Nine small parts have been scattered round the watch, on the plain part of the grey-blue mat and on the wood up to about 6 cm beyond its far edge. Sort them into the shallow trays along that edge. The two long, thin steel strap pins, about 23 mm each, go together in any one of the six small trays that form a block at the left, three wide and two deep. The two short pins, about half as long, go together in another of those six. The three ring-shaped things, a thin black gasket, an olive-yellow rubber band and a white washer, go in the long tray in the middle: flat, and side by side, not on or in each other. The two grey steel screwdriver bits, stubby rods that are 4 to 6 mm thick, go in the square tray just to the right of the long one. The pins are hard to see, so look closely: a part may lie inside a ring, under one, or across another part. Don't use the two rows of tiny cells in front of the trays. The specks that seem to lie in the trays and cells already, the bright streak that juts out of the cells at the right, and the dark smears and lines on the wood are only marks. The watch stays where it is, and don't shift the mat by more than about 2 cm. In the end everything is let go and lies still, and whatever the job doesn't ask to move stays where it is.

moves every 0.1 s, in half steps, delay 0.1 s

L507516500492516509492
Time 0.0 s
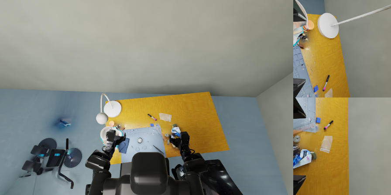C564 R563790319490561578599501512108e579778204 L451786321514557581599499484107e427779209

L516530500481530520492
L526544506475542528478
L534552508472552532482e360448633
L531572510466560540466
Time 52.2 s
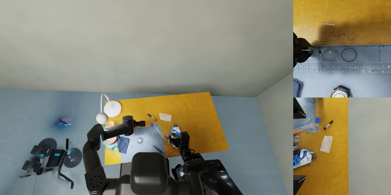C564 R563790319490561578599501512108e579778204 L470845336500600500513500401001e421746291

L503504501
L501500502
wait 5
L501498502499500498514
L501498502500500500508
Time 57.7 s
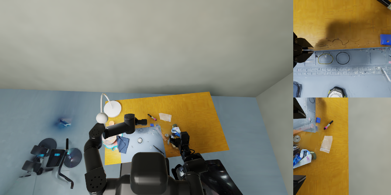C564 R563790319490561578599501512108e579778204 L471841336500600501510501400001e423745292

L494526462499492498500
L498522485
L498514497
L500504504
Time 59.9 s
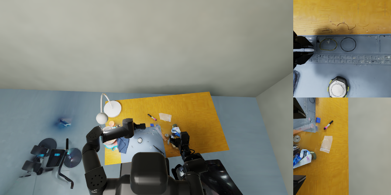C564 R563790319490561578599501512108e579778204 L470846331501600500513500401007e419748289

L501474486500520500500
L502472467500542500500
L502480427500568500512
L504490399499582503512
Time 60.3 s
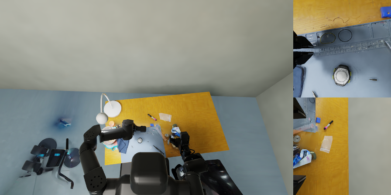C564 R563790319490561578599501512108e579778204 L472840326502600502485502401010e414742290

L503500381498586504512
L502504383498586504506
L497512410498572504500
L495520434497558502500
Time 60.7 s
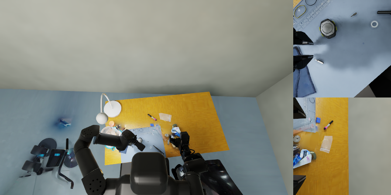C564 R563790319490561578599501512108e579778204 L475841304502600501432502427022e410734291

L491514468498528504500
L491506489498506504500
hold
L496500498
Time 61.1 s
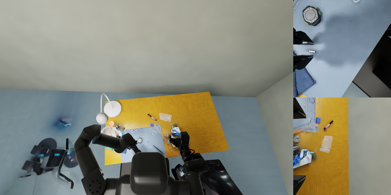C564 R563790319490561578599501512108e579778204 L474842300501600500423500436022e411732292

L496500498
L496500498
L496500498
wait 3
L498510501
L498520501
L499522498
L501518497
L502512499
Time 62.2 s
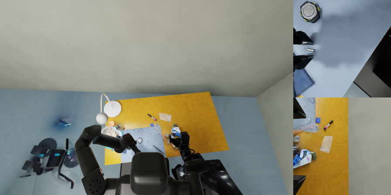C564 R563790319490561578599501512108e579778204 L473846300500600499424500436022e411733292

L503508501
L503504501502502499478
L503502501502502499478
L502502499500500500488
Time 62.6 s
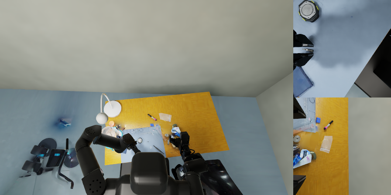C564 R563790319490561578599501512108e579778204 L474847301500600500423500436004e412734292

hold
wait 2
L502492499
L502484499
L510476510501492497497
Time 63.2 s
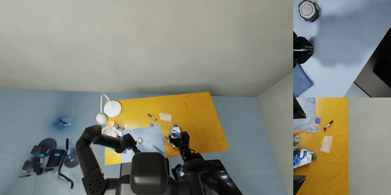C564 R563790319490561578599501512108e579778204 L474845300500600499423500436004e412734292

L518472520501484497497
L538474538501478497497
L552482551500476496497
L569488571500470496497
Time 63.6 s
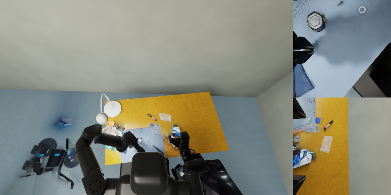C564 R563790319490561578599501512108e579778204 L479841306502600499433500426004e415735293

L575492584500464496497
L589494594501462495497
L591496598500460496497
L589500594500460496497
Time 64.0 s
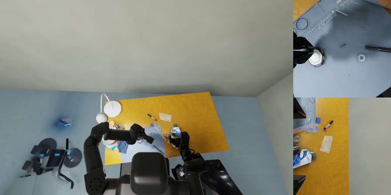C564 R563790319490561578599501512108e579778204 L495840324504600499455500410004e429740296

L584502590500462496497
L569506571498466497496
L555508560498470497496
L536518544499474498496
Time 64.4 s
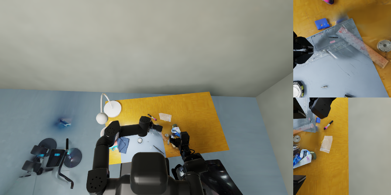C564 R563790319490561578599501512108e579778204 L510841339506600499478500402004e447745297

L527524531501478497496
L514522513499488498496
L506516503
L503508501
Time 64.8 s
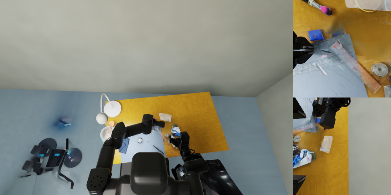C564 R563790319490561578599501512108e579778204 L513845343507600499487500401004e456748295

hold
hold
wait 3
L500498500502500499514
L500498500502500499506
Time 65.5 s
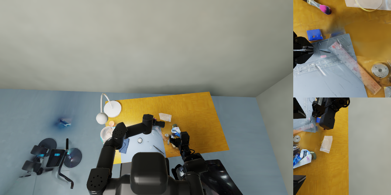C564 R563790319490561578599501512108e579778204 L513846343508600500487500401006e457748295

L498490501
L498482501
L497474486501498502500
L495472466499496503500
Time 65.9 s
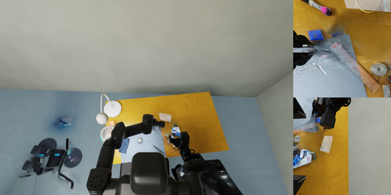C564 R563790319490561578599501512108e579778204 L512843342506600500488501401010e454748295

L494480430499496503506
L491486404500494504506
L492496385499494503506
L493502384499496503500
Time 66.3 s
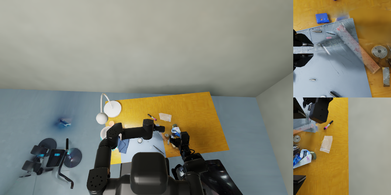C564 R563790319490561578599501512108e579778204 L510840325503600501494501400016e448750294

L494510409498496504500
L497516435499496503500
L499510470
L499504487
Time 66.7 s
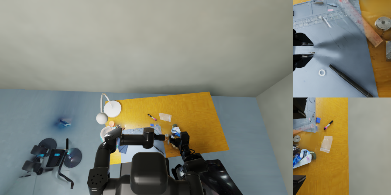C564 R563790319490561578599501512108e579778204 L509842312500600501496501400017e445756290

hold
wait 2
L501508502
L503516501
L503520498
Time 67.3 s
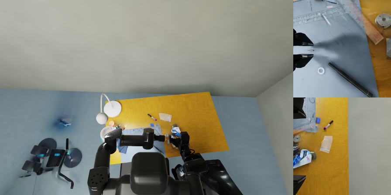C564 R563790319490561578599501512108e579778204 L509844312501600501497501400017e445757289

L501518497
L499512498
L499508498
L501504497500502500483
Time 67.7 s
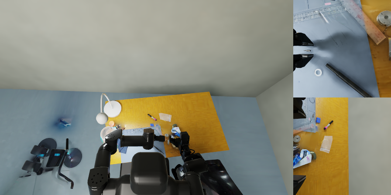C564 R563790319490561578599501512108e579778204 L509846312501600501497501400017e446758288

L501502497500502500483
L499502498500500500492
hold
hold
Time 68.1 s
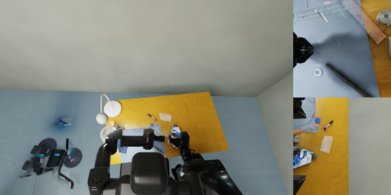C564 R563790319490561578599501512108e579778204 L509846312501600501496501400002e446758288

hold
L500492500
L500484500
L503472514499498498499
L504466528498496497499e499472522
L510470566501494495499e507462528
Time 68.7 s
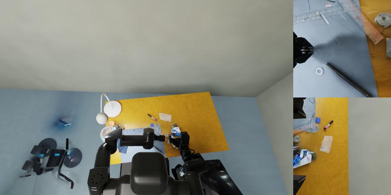C564 R563790319490561578599501512108e579778204 L510843312501600500497500400002e446756290

L513478599503492494499
L512492606501492495498
L512502606501492497498
L505514580501492497498
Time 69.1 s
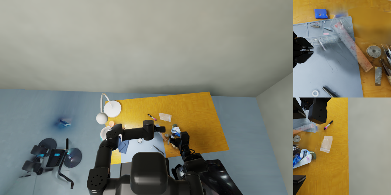C564 R563790319490561578599501512108e579778204 L513841332507600500502500400002e451750294

L501520555501494497498
L499522522
L500516504
L499508498
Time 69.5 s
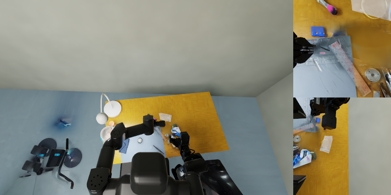C564 R563790319490561578599501512108e579778204 L514844339508600501505500400002e456749294

hold
hold
hold
L502500499500500500514
L502500499500500500507
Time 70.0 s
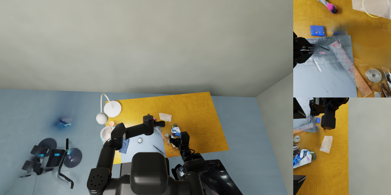C564 R563790319490561578599501512108e579778204 L513845339508600501505500400004e456749294

L500490500
L500482500
L500478484501496502500
L502480467501490502500
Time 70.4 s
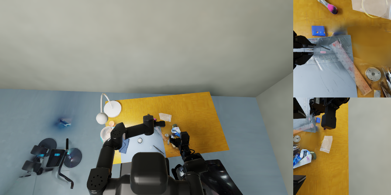C564 R563790319490561578599501512108e579778204 L513842338506600501506501400008e455750294

L509486435498488501511
L510492413497486502511
L514496391497484502518
L513498377498480501512
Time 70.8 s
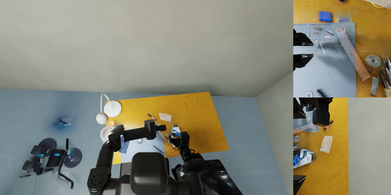C564 R563790319490561578599501512108e579778204 L513840323502600503516502401021e452753291

L514502379496482500508
L503496397500480504500
L501502409500482504500
L501508421499482505500
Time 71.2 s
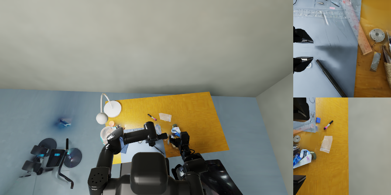C564 R563790319490561578599501512108e579778204 L515841305502600502526501403029e452758288

L500508452498488504500
L502504483
hold
hold
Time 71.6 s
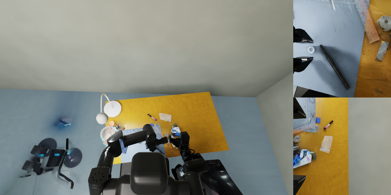C564 R563790319490561578599501512108e579778204 L515843299500600501531501405029e452761285

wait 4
L500510500
L498520501
L496522500
L496518500e496476521
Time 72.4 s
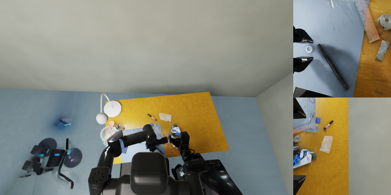C564 R563790319490561578599501512108e579778204 L515845299501600501531500405029e452760286

L497512502e494472526
L488508511
L491506508501502502483
L495502503500500500483
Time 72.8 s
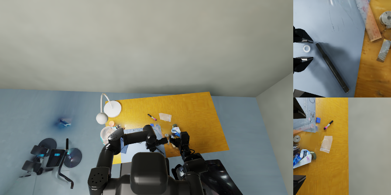C564 R563790319490561578599501512108e579778204 L515847299500600500531500405025e452758288

L497502499500500500488
L499502494
L499502494
L499502494
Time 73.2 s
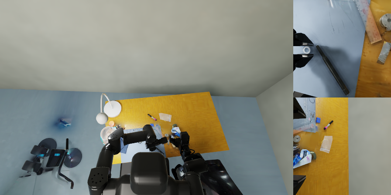C564 R563790319490561578599501512108e579778204 L515846300501600501531501405016e452757289

L498494497500500500506
L498486497
L495474519e493464527
L492468534e492446539
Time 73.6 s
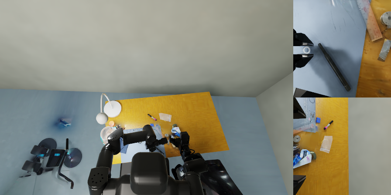C564 R563790319490561578599501512108e579778204 L516844298502600498531498405016e451755290

L471474579505502501500
L465484596
L457490622
L455494632e512434532
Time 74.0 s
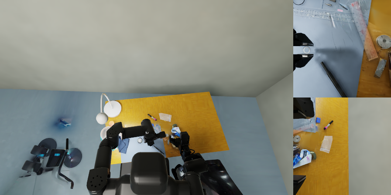C564 R563790319490561578599501512108e579778204 L510841315502600499530498405016e450745297

L455498627505498504500e520446523
L458504616505500504500
L470516580
L478524554
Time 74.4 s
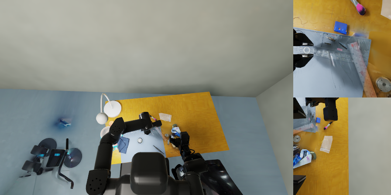C564 R563790319490561578599501512108e579778204 L503842336501600500530499405016e454738300

L489522525
L493516508
L498508501
Le497512495
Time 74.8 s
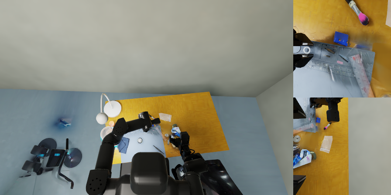C564 R563790319490561578599501512108e579778204 L502846339501600500531500405016e456739299

Le496510498
L503500498
hold
hold
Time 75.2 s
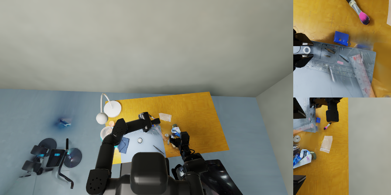C564 R563790319490561578599501512108e579778204 L502846339501600500530500405016e456740299

L499498503
L499498503
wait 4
L499500503500500500514
L498498501500500500508
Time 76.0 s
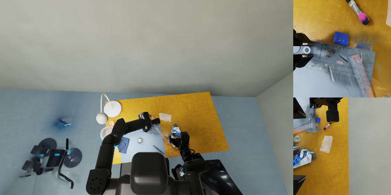C564 R563790319490561578599501512108e579778204 L501846339501600500530500405019e456740299

L500490500500500500505
L502482499
L489478493500502500500
L473478485500504500500
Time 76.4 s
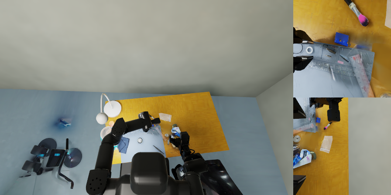C564 R563790319490561578599501512108e579778204 L501843339500600501530501405025e452738299

L451472475500508500500e420492505
L442462467500512500500e404486502
L430454455499512498505
L421448451499514498505
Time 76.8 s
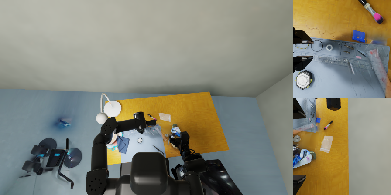C564 R563790319490561578599501512108e579778204 L488836332500600501523501403026e436735300

L422450457499512498500
L431456459500512500500
L447468468500510500500
L460478474500508500500
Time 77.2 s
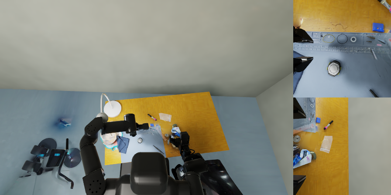C564 R563790319490561578599501512108e579778204 L474827325501600501516501401029e419728297

L480490486e480476498
L494498494e497484502
hold
hold
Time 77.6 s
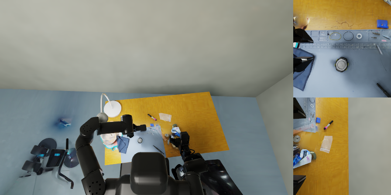C564 R563790319490561578599501512108e579778204 L472826323501600501514501401029e415725297

hold
hold
hold
hold
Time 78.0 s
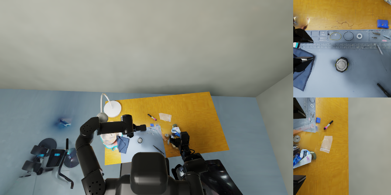C564 R563790319490561578599501512108e579778204 L472826323501600501514501401029e415725297

hold
hold
hold
hold
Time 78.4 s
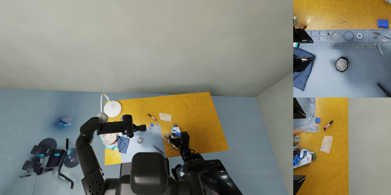C564 R563790319490561578599501512108e579778204 L472826323501600501514501401029e415725297

hold
hold
hold
hold
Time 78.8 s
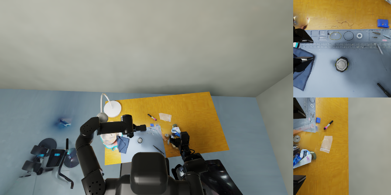C564 R563790319490561578599501512108e579778204 L472826323501600501514500401029e415725297

done
